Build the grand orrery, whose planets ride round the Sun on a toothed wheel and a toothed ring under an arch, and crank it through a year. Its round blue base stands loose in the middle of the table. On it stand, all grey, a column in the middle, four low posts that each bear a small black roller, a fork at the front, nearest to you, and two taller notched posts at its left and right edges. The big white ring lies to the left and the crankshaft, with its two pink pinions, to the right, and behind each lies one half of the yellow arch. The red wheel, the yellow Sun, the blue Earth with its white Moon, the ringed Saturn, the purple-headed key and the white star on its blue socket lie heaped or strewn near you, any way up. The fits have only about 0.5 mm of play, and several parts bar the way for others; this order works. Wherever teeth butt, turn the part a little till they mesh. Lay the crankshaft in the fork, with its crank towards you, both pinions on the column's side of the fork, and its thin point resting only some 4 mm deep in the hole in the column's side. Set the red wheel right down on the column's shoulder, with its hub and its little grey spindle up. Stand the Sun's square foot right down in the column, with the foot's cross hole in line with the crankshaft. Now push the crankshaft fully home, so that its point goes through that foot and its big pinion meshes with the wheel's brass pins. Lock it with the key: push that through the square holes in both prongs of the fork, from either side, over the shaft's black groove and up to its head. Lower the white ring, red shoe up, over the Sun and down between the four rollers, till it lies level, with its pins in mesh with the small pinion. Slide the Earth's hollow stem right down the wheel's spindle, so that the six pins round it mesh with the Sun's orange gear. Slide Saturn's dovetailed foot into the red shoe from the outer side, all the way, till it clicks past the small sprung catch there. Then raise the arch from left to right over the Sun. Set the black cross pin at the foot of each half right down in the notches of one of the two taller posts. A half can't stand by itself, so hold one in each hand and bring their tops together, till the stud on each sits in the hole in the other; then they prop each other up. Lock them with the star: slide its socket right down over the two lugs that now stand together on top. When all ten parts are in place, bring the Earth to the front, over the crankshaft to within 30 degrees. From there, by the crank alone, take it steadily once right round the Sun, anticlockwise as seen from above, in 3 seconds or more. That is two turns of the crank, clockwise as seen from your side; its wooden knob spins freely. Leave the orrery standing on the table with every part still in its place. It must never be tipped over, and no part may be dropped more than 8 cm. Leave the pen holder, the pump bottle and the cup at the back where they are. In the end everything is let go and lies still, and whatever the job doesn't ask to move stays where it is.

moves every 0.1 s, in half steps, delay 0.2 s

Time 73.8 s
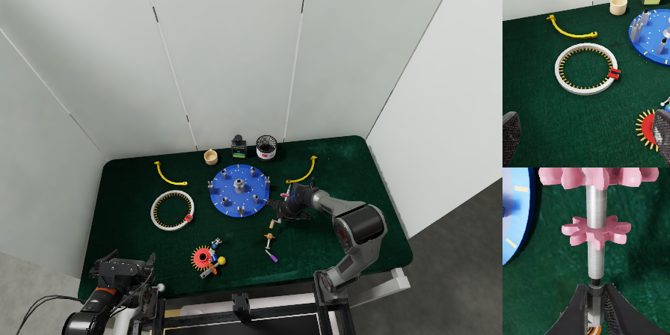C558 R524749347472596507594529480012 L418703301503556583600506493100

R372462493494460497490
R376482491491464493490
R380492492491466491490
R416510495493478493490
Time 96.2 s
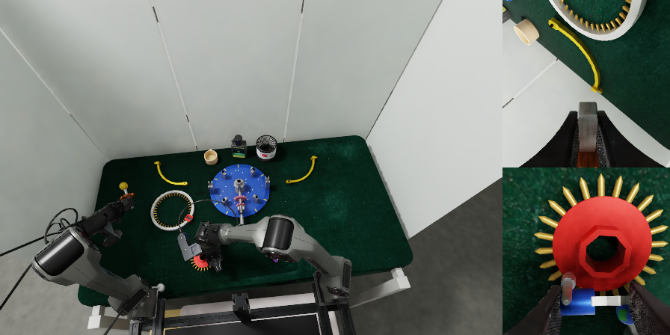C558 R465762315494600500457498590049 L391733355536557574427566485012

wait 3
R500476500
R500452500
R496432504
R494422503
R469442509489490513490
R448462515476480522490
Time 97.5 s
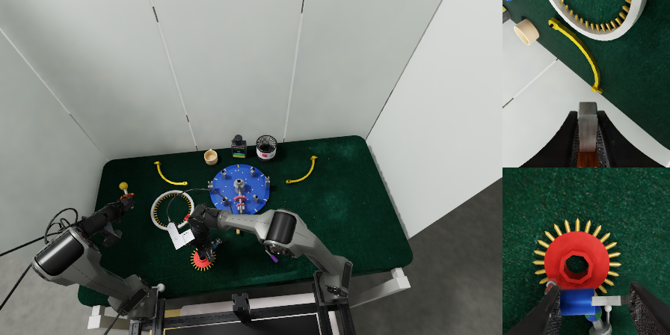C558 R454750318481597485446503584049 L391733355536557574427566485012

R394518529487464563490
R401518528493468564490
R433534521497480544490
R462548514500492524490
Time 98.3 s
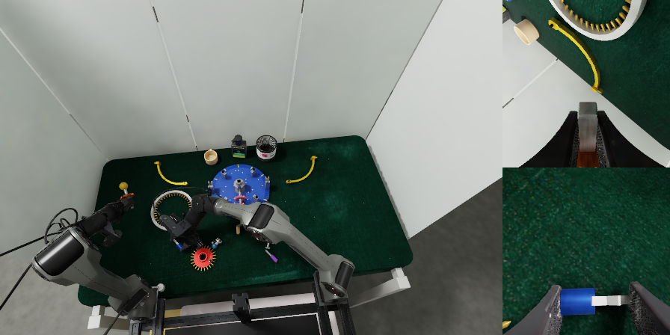C558 R431762324449576461427485566049 L391733355536557574427566485012

R497498506
R497498506
R497500506
R500500504
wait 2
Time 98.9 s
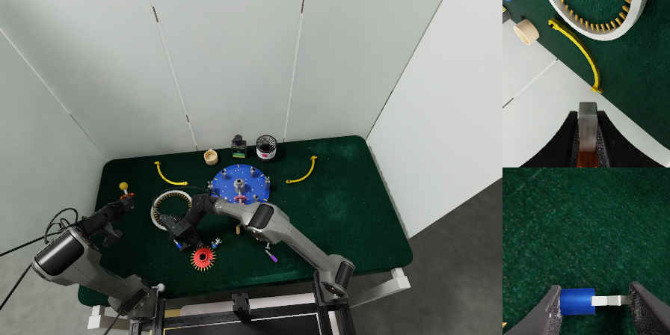C558 R431762325448576461427484567049 L391733355536557574427566485012

hold
hold
R500500498500500500514
R500500498500500500511
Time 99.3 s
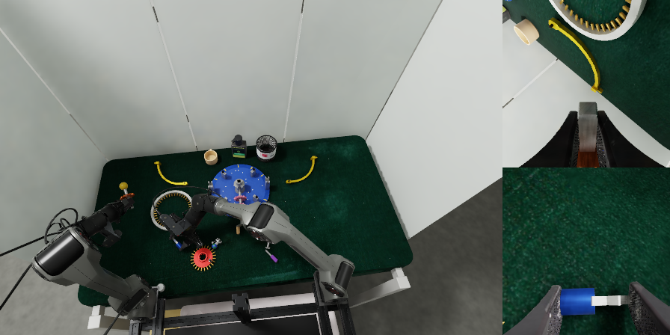C558 R430762325448576461427484567049 L391733355536557574427566485012

R513482507500498500506
R529466515
R542450518
R549442517500500498500
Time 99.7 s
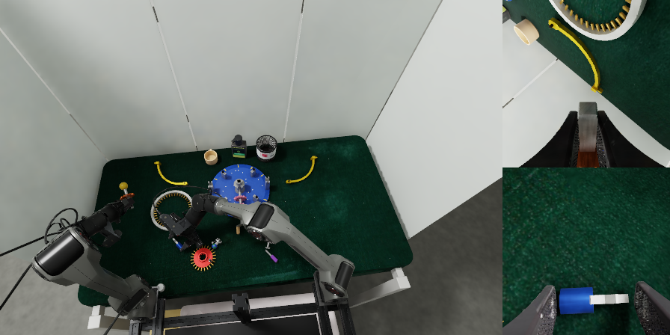C558 R431761326447576462428484567059 L391733355536557574427566485012

R559446492500514480500
R569456471498526464500
R585462454499544452500
R593466441503554448500
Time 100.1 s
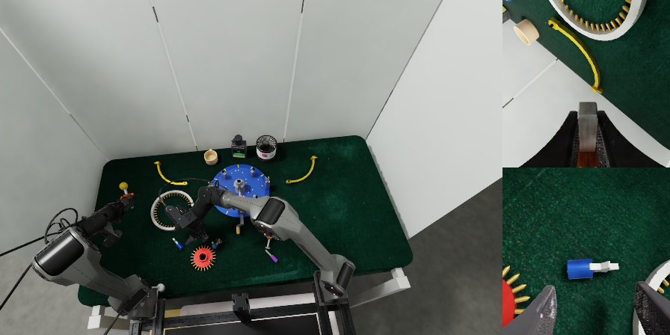C558 R439752329449578465431486571059 L391733355536557574427566485012

R595468437509560455500
R595470439514562461500
R563502458510544477500
R529534475507524489500
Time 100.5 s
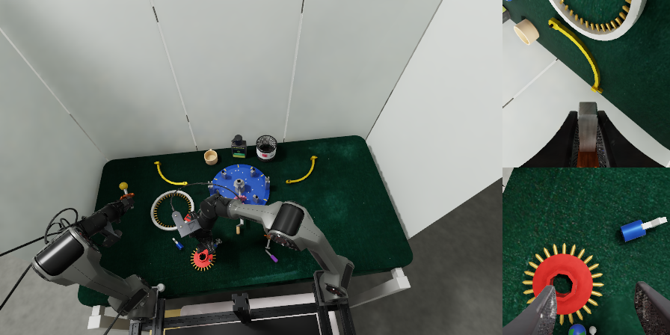C558 R454746319464591479452502588059 L391733355536557574427566485012

R507534491504508496500
R500520496
R502512498
R502508496
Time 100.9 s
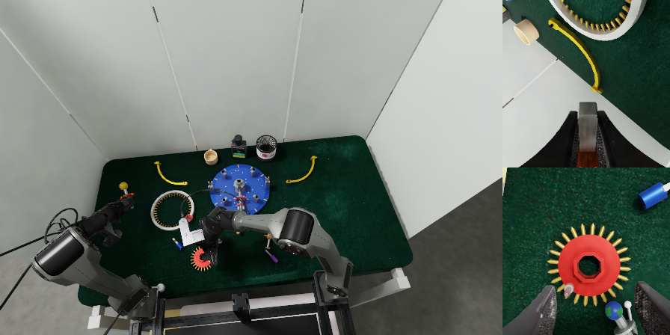C558 R459748315468594487466502594059 L391733355536557574427566485012

R504508496
R504510496
R504508496
R502506496
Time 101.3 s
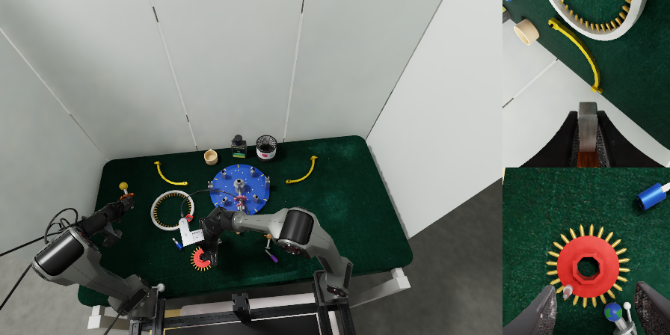C558 R459748315468594487467501594059 L391733355536557574427566485012

hold
hold
hold
hold
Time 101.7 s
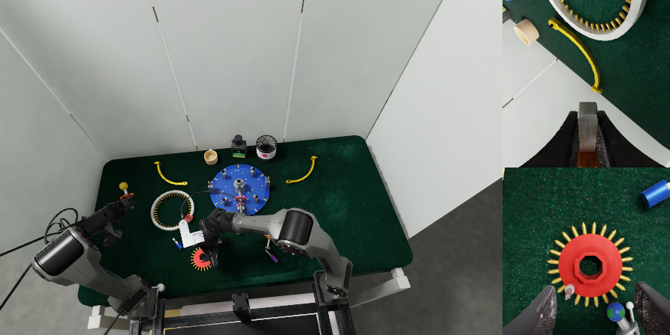C558 R460749314469594488466501594059 L391733355536557574427566485012

R492518497
R485536492
R483542492502500502500
R481538492
R483530494
R484526494
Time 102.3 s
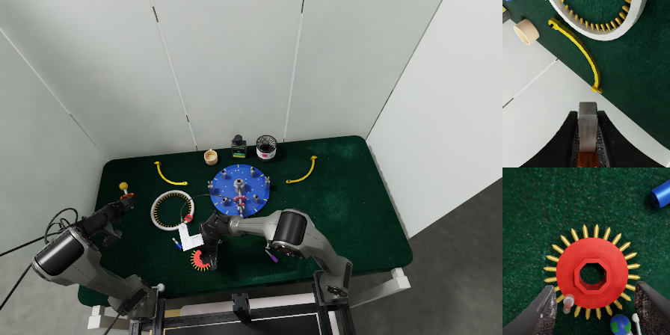C558 R458755314470595489466500594059 L391733355536557574427566485012

R486524497
R484524496
R486512497
R486502499
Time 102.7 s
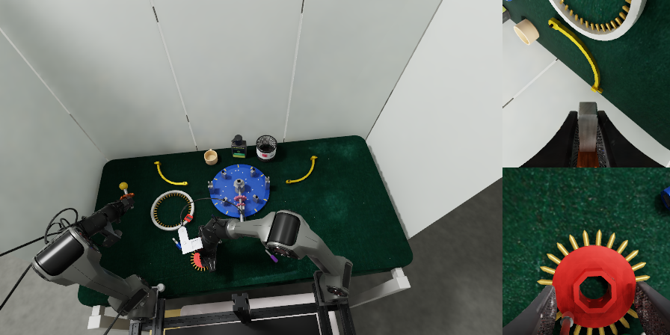C558 R457761313470595489467500594059 L391733355536557574427566485012

R488492499
R488490501
R488490501
R488490501
R490492499
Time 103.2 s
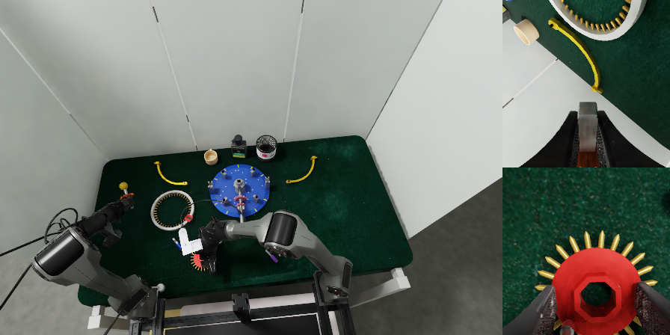C558 R457763313470595489467501594059 L391733355536557574427566485012

R494496499
R498498500
hold
R500498500500500500464
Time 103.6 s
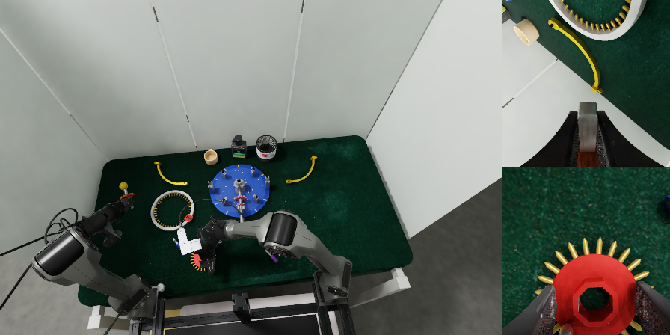C558 R455762313469594489466500594059 L391733355536557574427566485012

R500498500500500500464
R500498500500500500477
R500500500500500500491
R500500500500500500491
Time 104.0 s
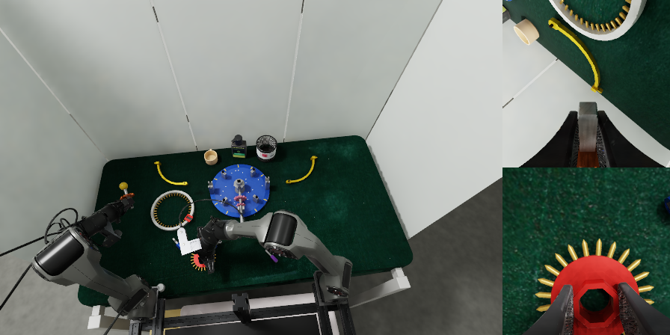C558 R455762313469594489466500594033 L391733355536557574427566485012

R500500502500500500491
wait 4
R497480494
R493460485
R500442502500508498490
R506430519500516498490
R524428561500532500490
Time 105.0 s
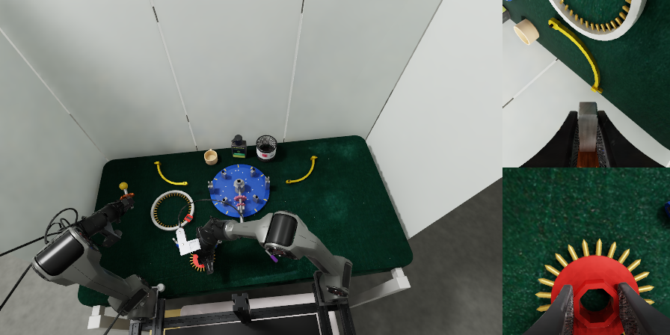C558 R455760312469594488466501594033 L391733355536557574427566485012

R543432593500542500490
R556436618500552500490
R566442625498554498490
R568450622498556496490
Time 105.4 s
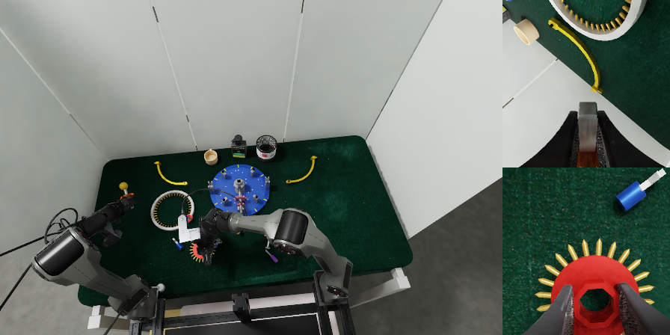C558 R457749320467594493482500598033 L391733355536557574427566485012

R568454622498556498490
R566454623500558498490
R563452629502558500490
R563456631502558500490
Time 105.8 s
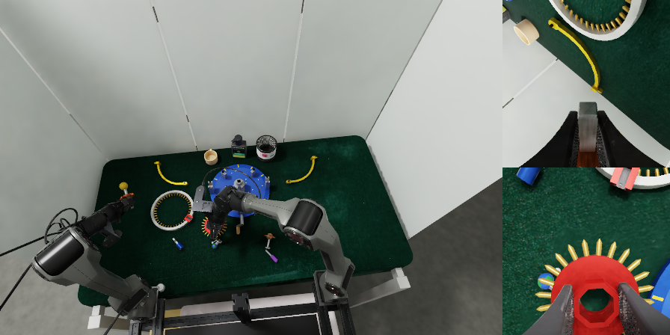C558 R467742340468595503513502599033 L391733355536557574427566485012

R565462631502558500490
R565470631502558500490
R565480629500558500490
R564490623500554500490
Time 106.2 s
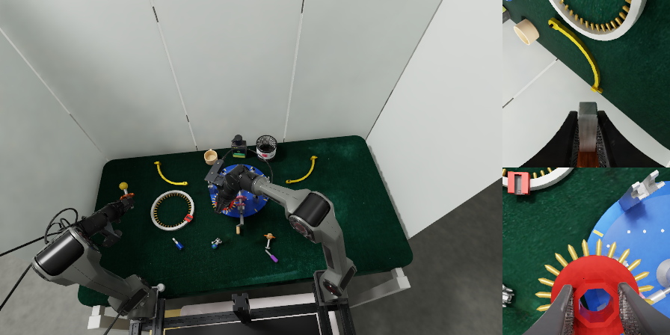C558 R476736361470594514544501590033 L391733355536557574427566485012

R565494615500552500490
R546514577500536498490
R532534545500522498490
R516530518500510498490
